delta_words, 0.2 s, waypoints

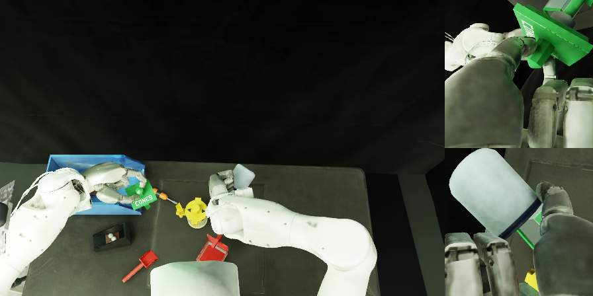R 59 1124 465, 60 54 59, 71 -3 -71, 72, tips -63 -53 199, -64 -141 198, -28 -80 96, -7 -84 89, 10 -90 78. L -226 1008 391, 68 71 -18, 26 0 97, 17, tips -41 81 192, -41 107 192, -26 77 97, -6 78 93, 13 85 83. Camera 1311, 1 88 47, 100 -1 0

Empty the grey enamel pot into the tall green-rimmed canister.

R left 5 down 1 near 6 tipaway 6 ccw 2 tipright 4 close 17t500500500i500500500 L right 0 close 17t500500500i500500500r500500500
